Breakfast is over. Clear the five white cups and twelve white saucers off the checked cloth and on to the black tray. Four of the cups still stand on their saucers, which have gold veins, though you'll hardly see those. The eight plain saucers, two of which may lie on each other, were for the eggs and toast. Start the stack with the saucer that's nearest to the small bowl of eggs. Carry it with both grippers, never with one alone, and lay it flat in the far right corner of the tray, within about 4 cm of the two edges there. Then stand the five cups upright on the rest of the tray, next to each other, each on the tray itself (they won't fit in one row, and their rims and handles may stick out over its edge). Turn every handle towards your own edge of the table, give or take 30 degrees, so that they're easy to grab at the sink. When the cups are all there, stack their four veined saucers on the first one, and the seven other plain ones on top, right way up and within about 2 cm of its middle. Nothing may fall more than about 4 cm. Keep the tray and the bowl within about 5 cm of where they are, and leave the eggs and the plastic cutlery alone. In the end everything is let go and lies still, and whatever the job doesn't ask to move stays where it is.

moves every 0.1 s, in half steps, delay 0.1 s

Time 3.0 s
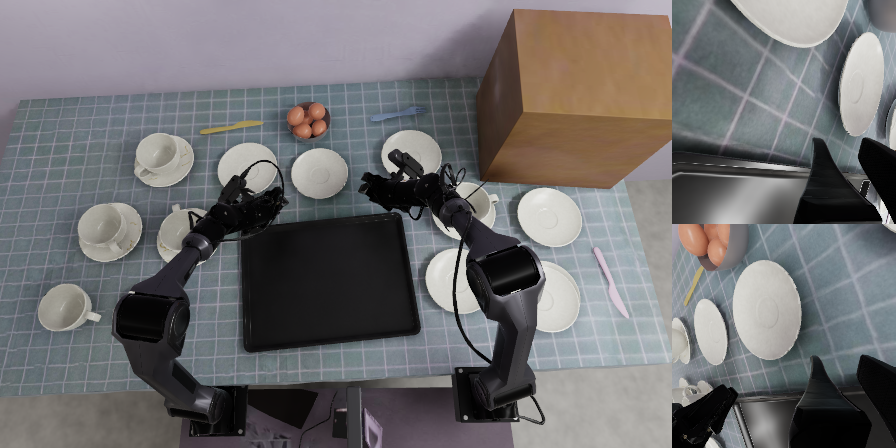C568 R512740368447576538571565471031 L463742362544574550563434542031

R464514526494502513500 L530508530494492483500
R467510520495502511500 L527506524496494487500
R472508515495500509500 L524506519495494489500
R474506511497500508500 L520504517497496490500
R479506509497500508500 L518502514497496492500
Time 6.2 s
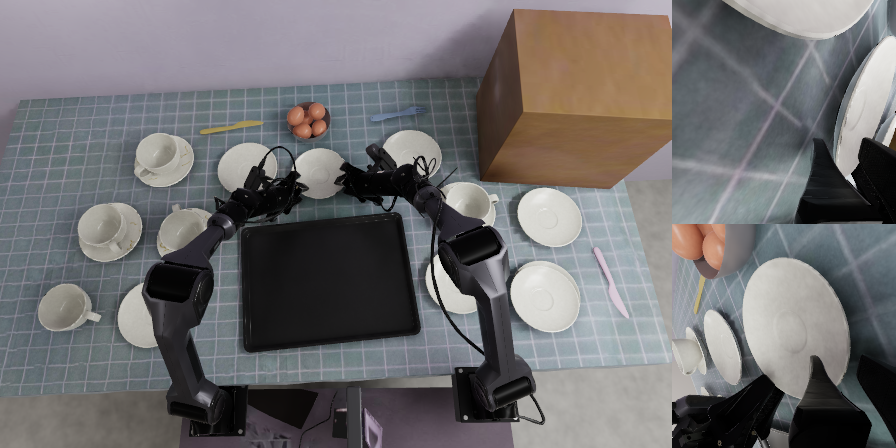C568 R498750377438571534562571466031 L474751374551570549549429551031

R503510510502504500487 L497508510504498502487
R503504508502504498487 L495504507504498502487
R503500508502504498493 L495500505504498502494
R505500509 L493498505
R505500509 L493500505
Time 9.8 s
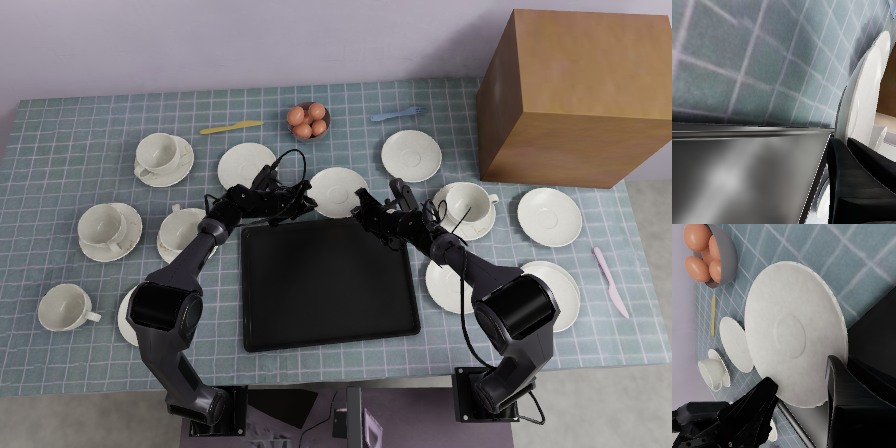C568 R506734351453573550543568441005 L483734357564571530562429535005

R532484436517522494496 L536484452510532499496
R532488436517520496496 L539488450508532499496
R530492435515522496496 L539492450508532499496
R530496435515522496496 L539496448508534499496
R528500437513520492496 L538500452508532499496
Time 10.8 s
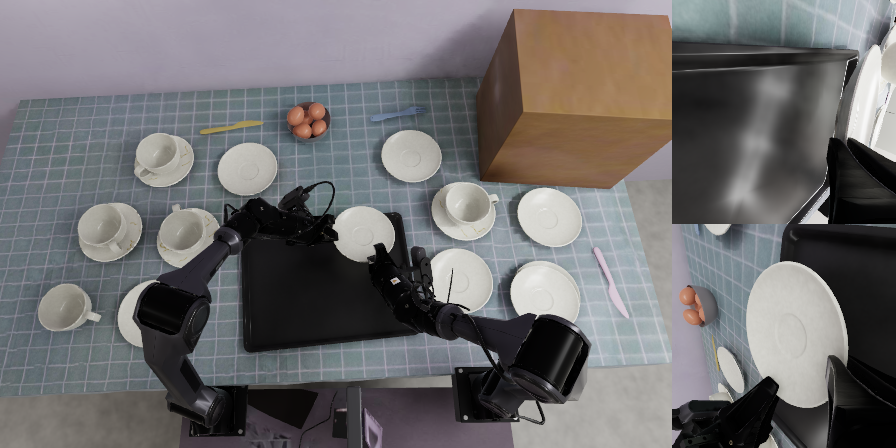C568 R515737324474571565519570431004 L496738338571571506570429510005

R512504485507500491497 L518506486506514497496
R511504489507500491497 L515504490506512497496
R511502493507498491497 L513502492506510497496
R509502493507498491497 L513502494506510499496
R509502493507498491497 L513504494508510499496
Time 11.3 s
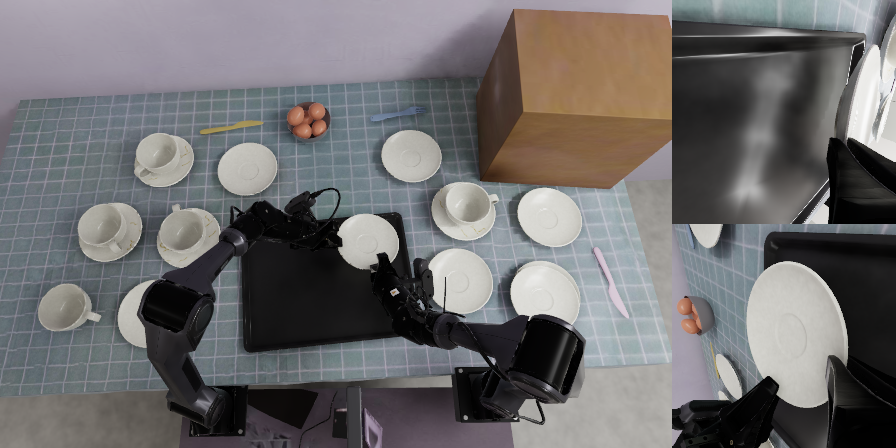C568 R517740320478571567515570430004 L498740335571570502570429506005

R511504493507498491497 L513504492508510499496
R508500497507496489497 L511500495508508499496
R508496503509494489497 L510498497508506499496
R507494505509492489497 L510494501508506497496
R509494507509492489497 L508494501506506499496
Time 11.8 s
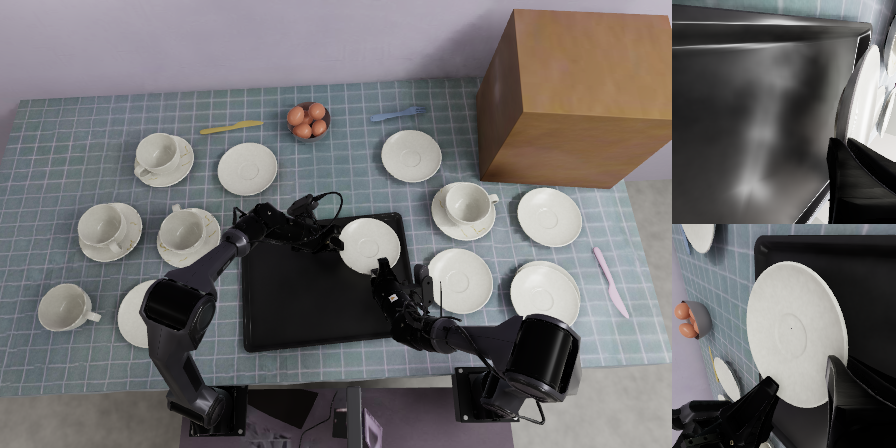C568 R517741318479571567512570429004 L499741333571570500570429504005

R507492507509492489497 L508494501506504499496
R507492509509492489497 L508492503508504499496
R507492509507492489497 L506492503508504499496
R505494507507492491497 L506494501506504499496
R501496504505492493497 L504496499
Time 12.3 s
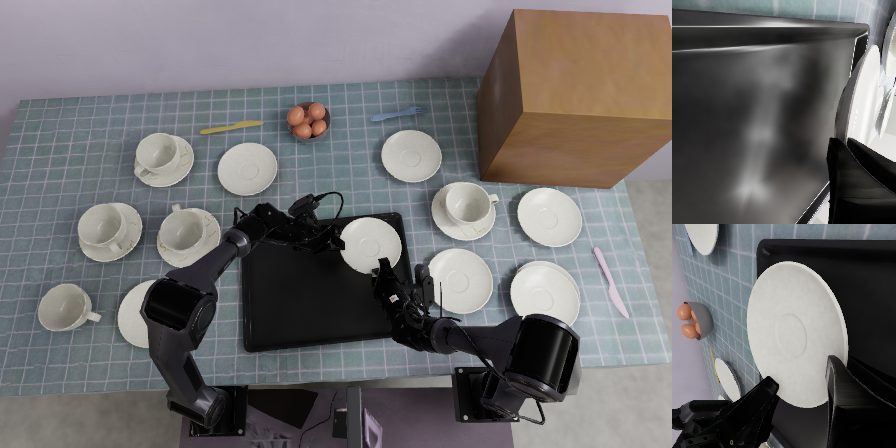C568 R518741318480571568513571431004 L499741334572570501570428503005

R500496502503492494497 L502496498
R498498500503494494497
R498498500502494496497
hold
hold
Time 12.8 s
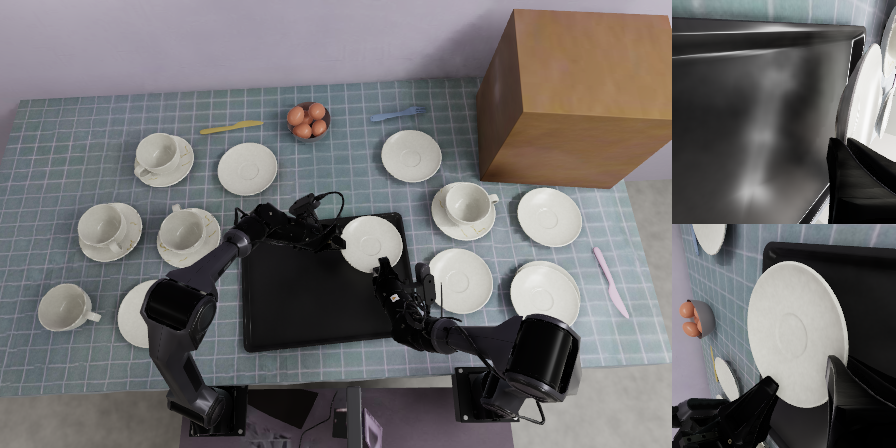C568 R518741319481570569517572432004 L500741334572570502570428502005

hold
hold
hold
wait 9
R498510498 L500508498
R501520496 L498516498
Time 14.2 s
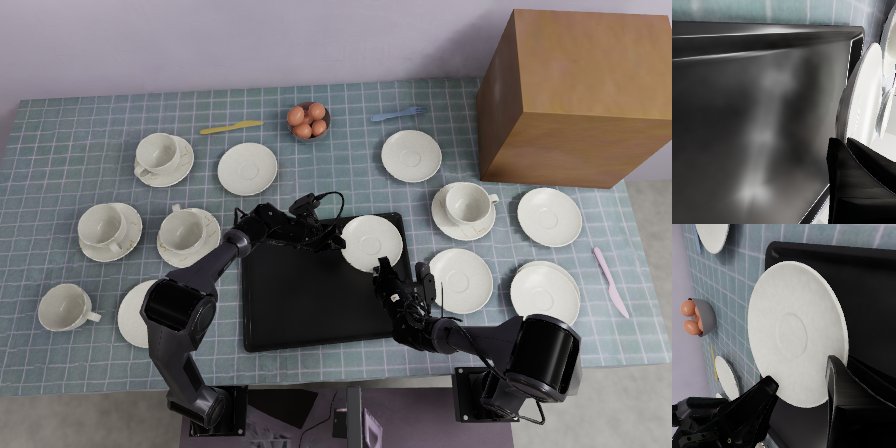C568 R518740319481569569518572433004 L500741334572570502570428501005

R499532496498502498497 L498530498
R499544496 L498542498
R501546496 L500546498
R502544496496504498497 L502542500
R504536499 L504534502
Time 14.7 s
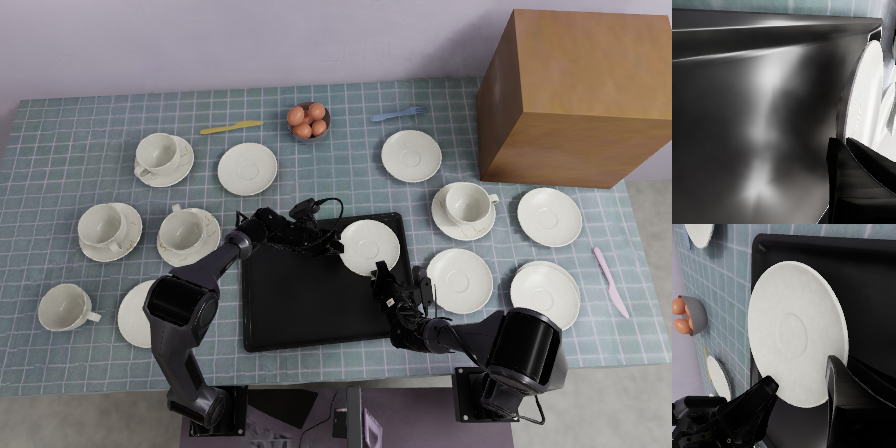C568 R518746318480570569519572433004 L499747333571570501570429498005

R504530501 L504528502
R504522501 L504518502
R504518499 L504516502496494499496
R504516497496504499514 L504514499494494501514
R505516495496504499512 L504514499492494501511
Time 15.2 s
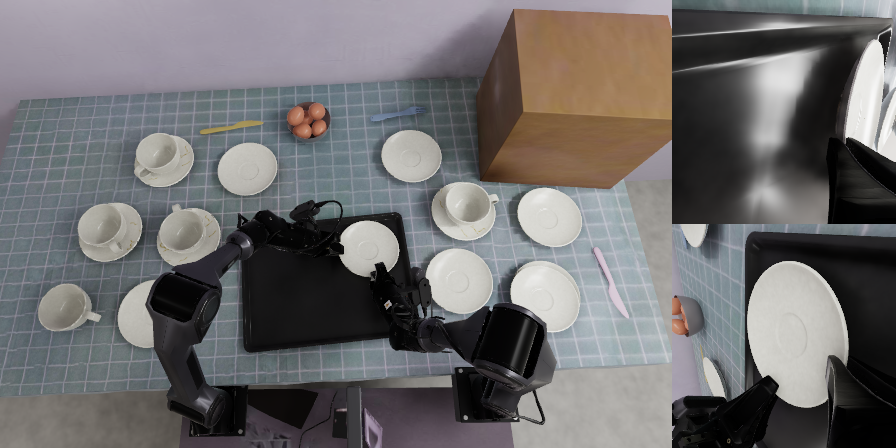C568 R517749319481569570521572434006 L499749334571570501570429496007

R505514495494506503507 L502514498492492501506
R506508497495512507500 L499510506490488499500
R507498493495512507500 L493500509492488499500
R510490487497510506500 L487492510494490499500
R513470477498506504500 L471474508496492499500
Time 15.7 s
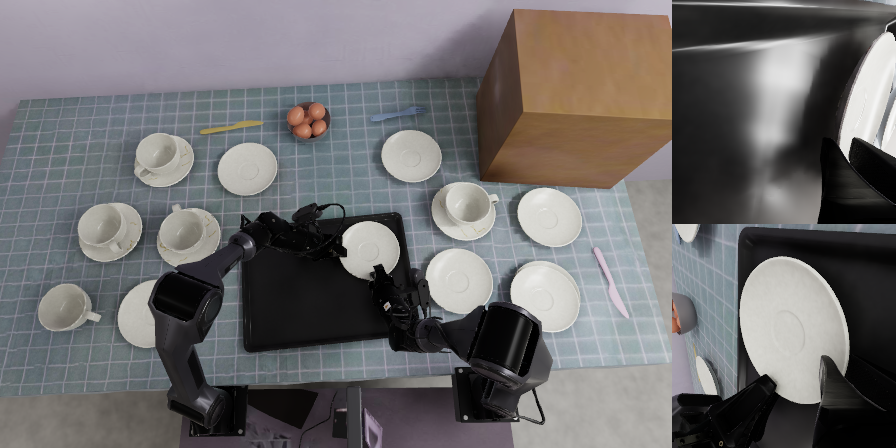C568 R518750318481571568522571433015 L499750332571570500570429497015

R514452472 L459456507498494500500
R529448496498488500508 L444446509504496502500
R544456522495476495508 L434446510509496505500
R551462541497466490511 L424454512515496508509
R548464548500460486507 L418460512517496510509
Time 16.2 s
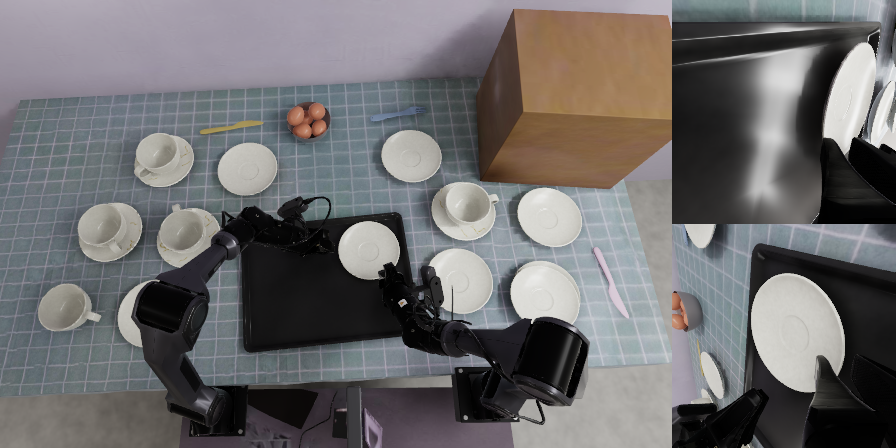C568 R523742317478572565527569433024 L491743333570571502571430497017

R545466546502458482500 L414466511519498512510
R541466543505460480500 L414468511519498512506
R533464541507462479500 L412470513520498515500
R531464540507464479500 L412470513520496515500
R529466538505466478500 L412472513518496516500
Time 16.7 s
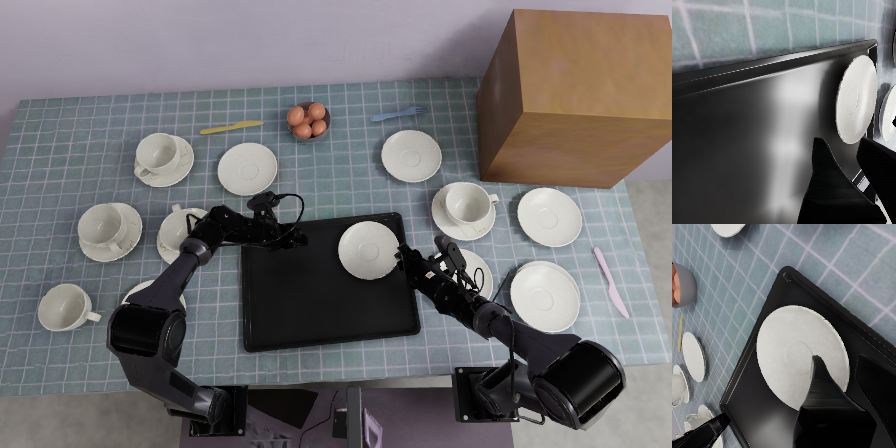C568 R533738325471576558553563443028 L474736336564576512577437489029

R527466538505468478500 L412474511518496518500
R526470534505470478500 L410478511518496518500
R526472534505470478500 L408478512518496520500
R526476532503470478500 L408480512516496520500
R526478530501470478500 L408480510513496522500
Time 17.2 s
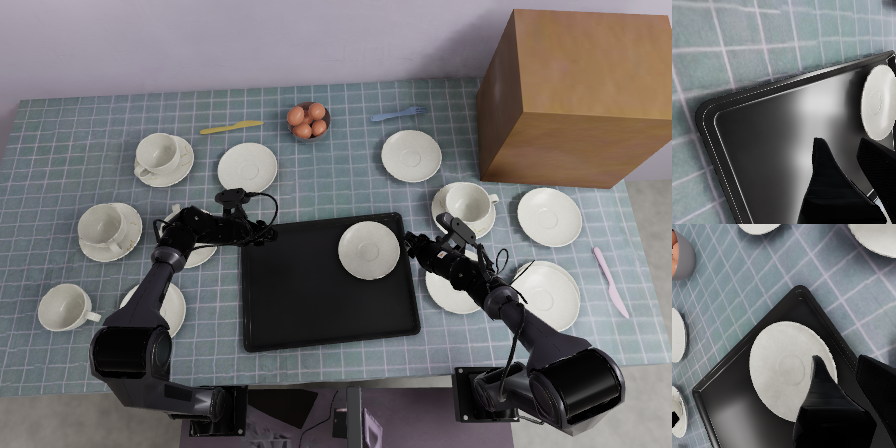C568 R538733331470580552574554459028 L457732338554581522584448484029

R526482530499472476500 L408480512513496522500
R527482528499472476500 L407478514513494522500
R527484528497472475500 L407478516513494522500
R527484526497472475500 L407478516513494524500
R525486525497472475500 L405480516511496524500
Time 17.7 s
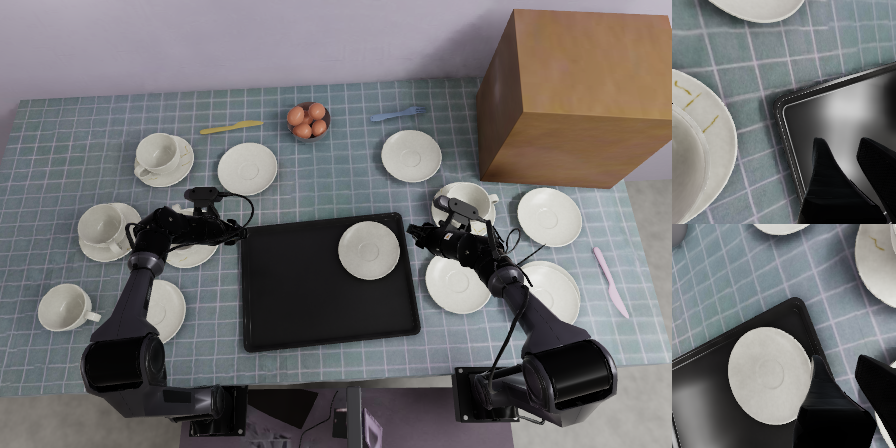C568 R543731336474586544589539477028 L439730339542586528591462482029

R525486525495472477500 L405482514509496525500
R525488525495472477500 L405484514509496525500
R527488526495474477500 L403486514507494525500
R527490524495474475500 L403488514505496525500
R527490524493474475500 L403490514503496525500
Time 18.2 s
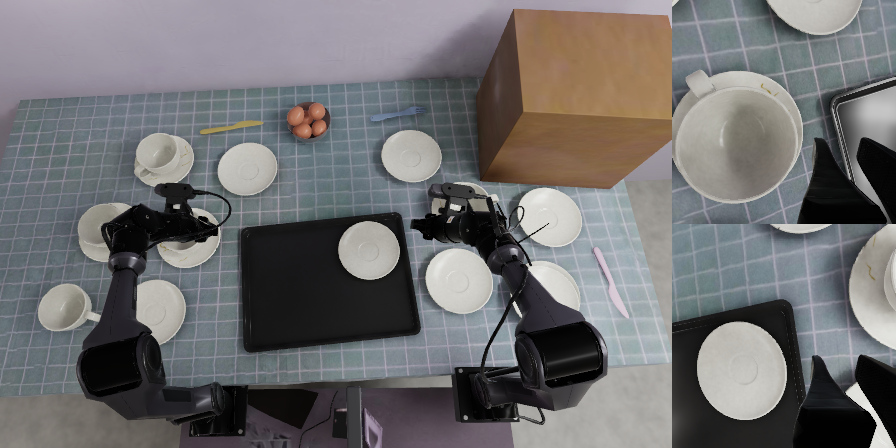C568 R548730340481592535597522496028 L421728341527591532596478482029

R527492524493474475500 L404496512501496524500
R527494524493474475500 L404500512499496524500
R527494524491474475500 L404502512497496524500
R527494524491476477500 L404502512497496524500
R526496521491476477500 L404504510495498524500
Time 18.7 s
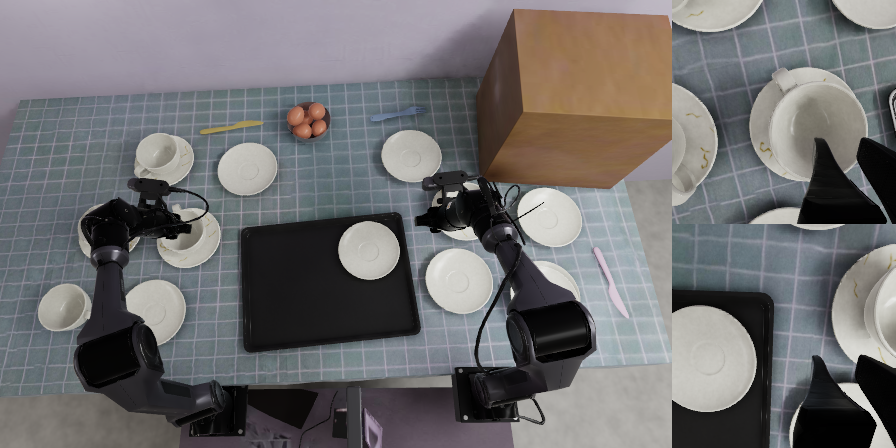C568 R553731344492596526599504516028 L403728343512594531598493482029

R526498521489476476500 L402504510495498524500
R524498521489478476500 L404506510493498523500
R522498521489478476500 L404508510493498523500
R514496514494486485500 L433506508496498516500
R511496511494488487500 L439506506496498514500
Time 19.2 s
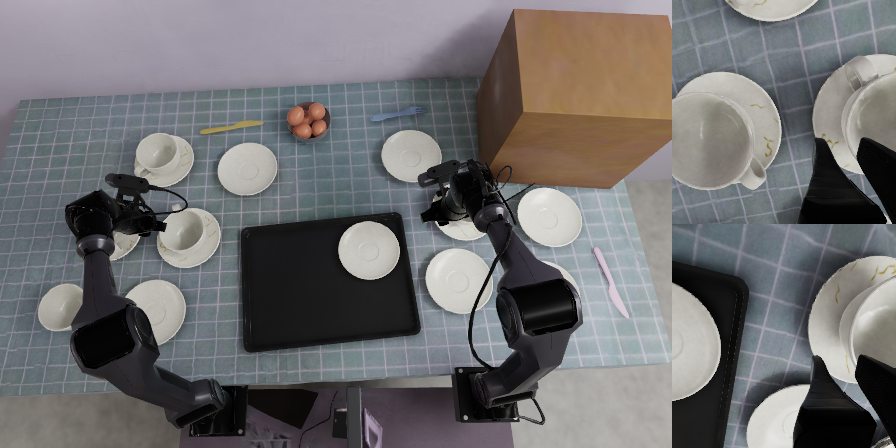C568 R559732348504599517594490533028 L386730345498597526598507481029

R509496511496490487500 L441506507496498514500
R506496513496490487500 L441506505496496514500
R507496511495490489500 L445506503497496512500
R505494511497492492500 L453504504497498510500
R505494509497494494500 L457502505499498508500
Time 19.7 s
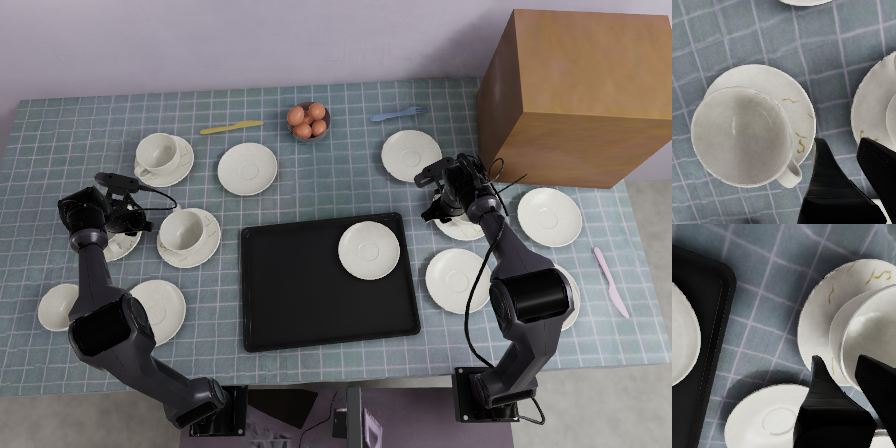C568 R561733350512598513590484541028 L377733345491597522597513480029

R503494508499496496500 L463500503499498508500
R503494508499498496500 L467500502499496508500
R501492508 L474498501499496506500
R501492508501498496500 L474498501499496506500
R501492506 L471498502499496506500
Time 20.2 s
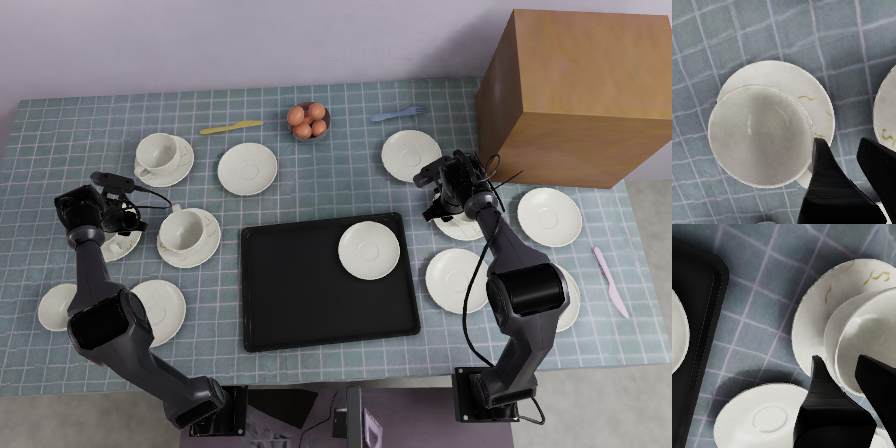C568 R562734351515598511587482545028 L373734346488597520596516479029

R501492506499498496500 L469498502499496506500
R499492506 L474498501
R497492506 L480496499
R497492506 L486496500
R497490506 L488496500
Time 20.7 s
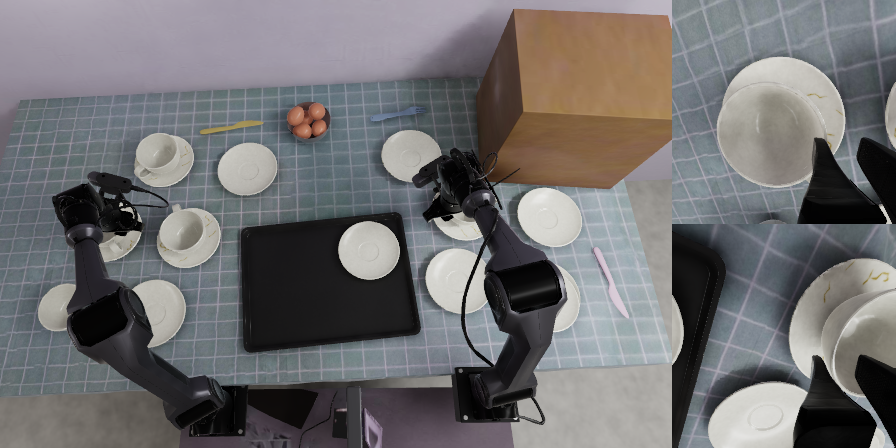C568 R562734351517598509586480547028 L370734346486597519596518479029

R498492504 L488496502
R500496502 L488496502
L492496501
L496498501
hold
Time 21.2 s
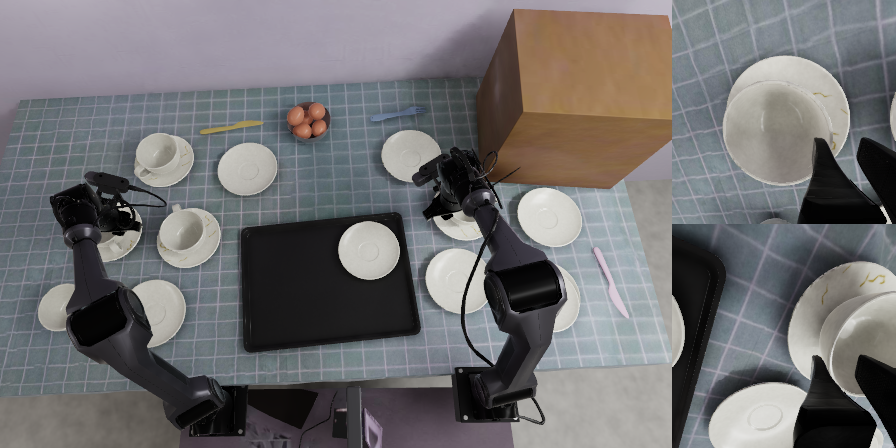C568 R562733352517598510586480547028 L369734346485597519596518480029

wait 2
L496506501
L494512501
L490526503
L490536503
L492542501
L494540501
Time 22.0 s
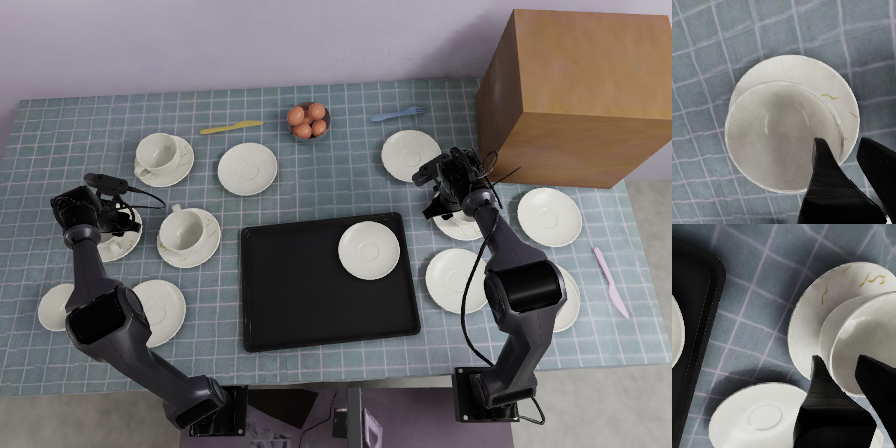C568 R562733352517598510586480547028 L367737346485597520596519481029

L496532501
L498526500
L500518500
L500512498
L500508498500502500471
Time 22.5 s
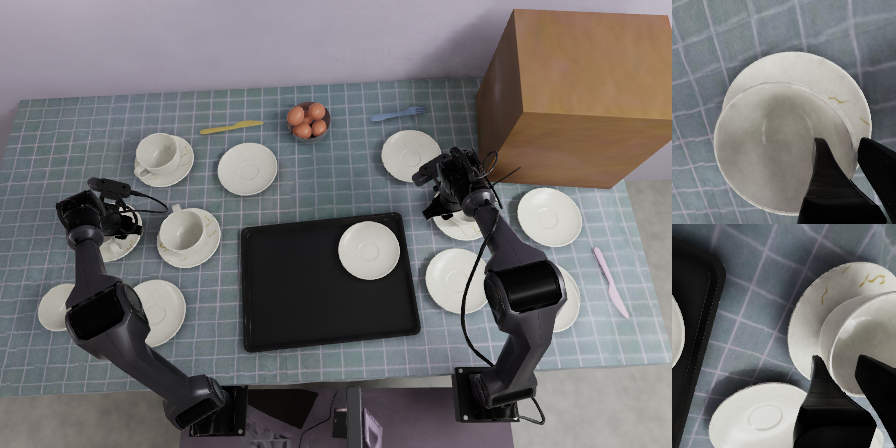C568 R562733352517598510586480547028 L366742347485597520596519481029

L500506498500502500471
L502506498500502500486
L504508499
L504506499
L504506497
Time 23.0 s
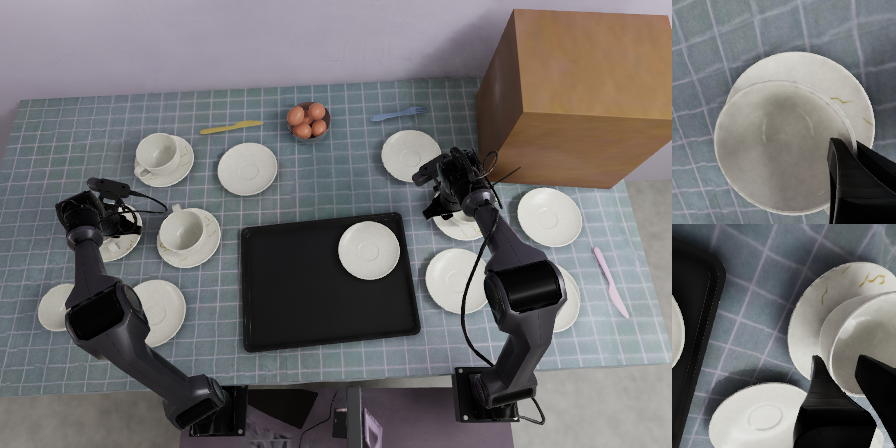C568 R562733352517598510586480547028 L366742347484597520596520481004

L504506497
L504506497
L504506499
L504504499
L504494499
L504482499
L504458499
L502434500
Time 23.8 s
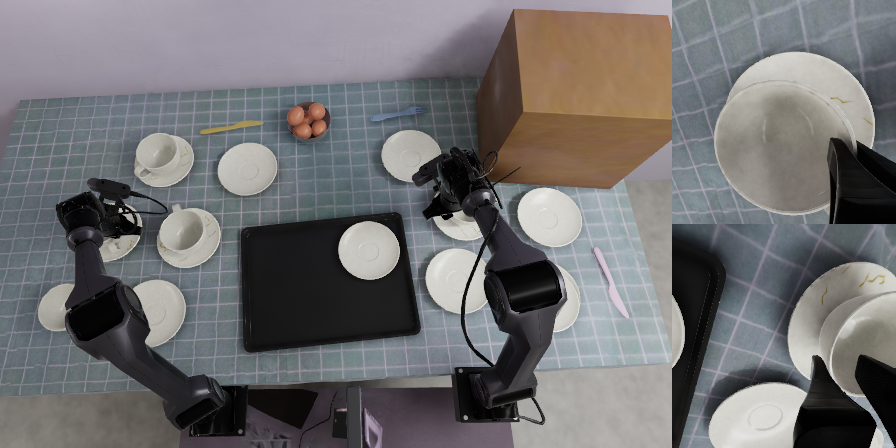C568 R562733352517598510586480547028 L366742346484597520596520480004

L512412498
L522394499507500505497
L541396495511500507497
L554402491511498507497
L561416484511498507497
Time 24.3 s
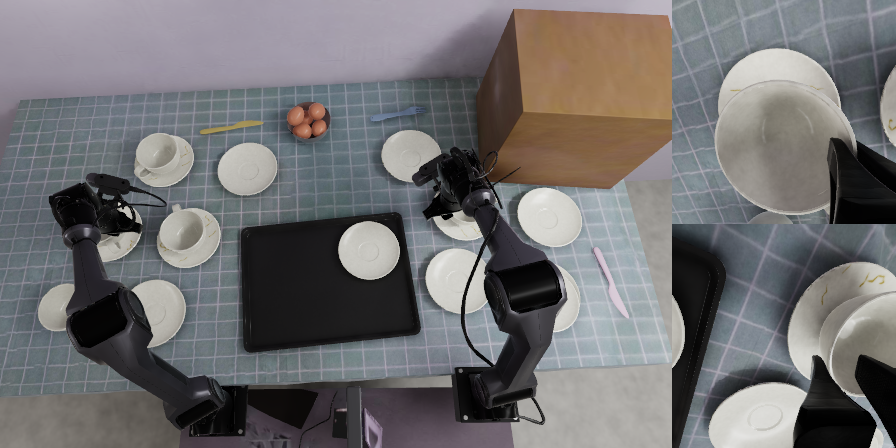C568 R562733352517598510586480547028 L372732344488598517597516479004

L564428476509498507497
L564436474507498507497
L564438474509500507497
L566442474509500505497
L566444474511502505497
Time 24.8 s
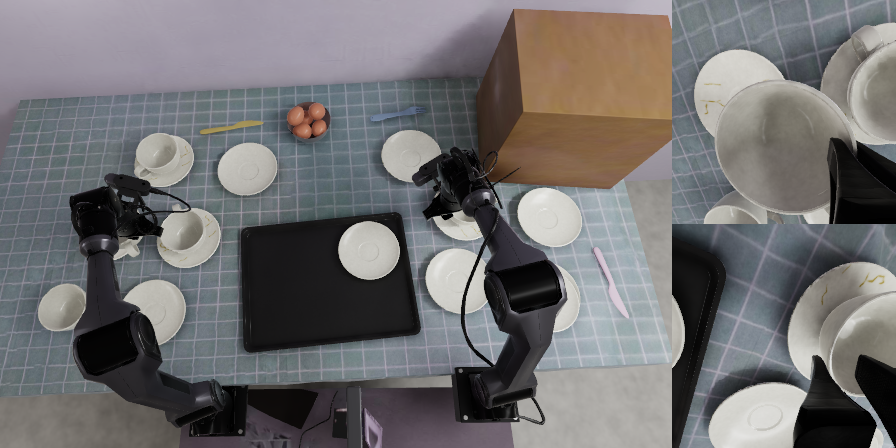C568 R562733352517598510586480547028 L387724338488598518596516478004

L566448474511504505497
L568452474511504505497
L568456474511506505497
L568460474511508505497
L568464474511508505497
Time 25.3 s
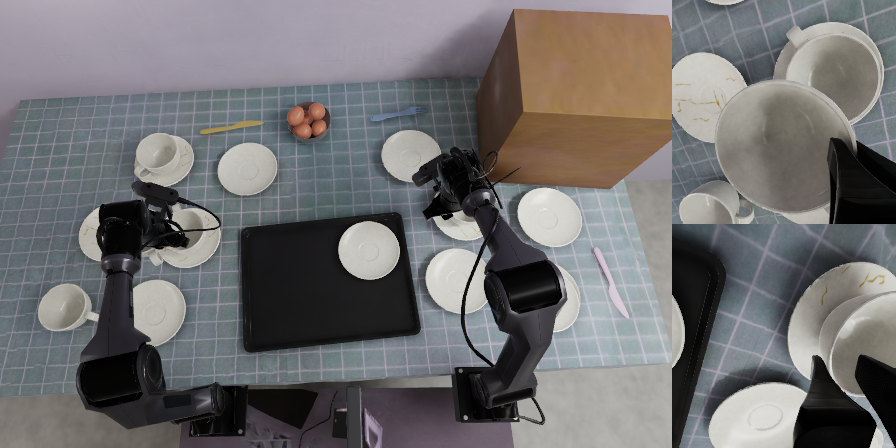C568 R562733352517598510586480547028 L403720332488597520595517473004

L568466476512510503497
L570468477512510503497
L570470477512512502497
L570474477510514501497
L568476476510514501497
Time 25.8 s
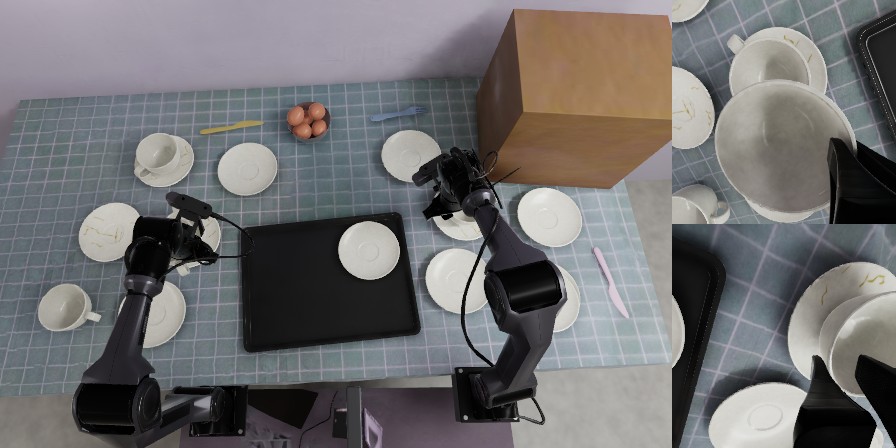C568 R562733352517598510586480547028 L420719326491597522592517464004

L568478476510514501497
L570480477510514501497
L570482477510516501497
L570486477510516501497
L567488478508516501497
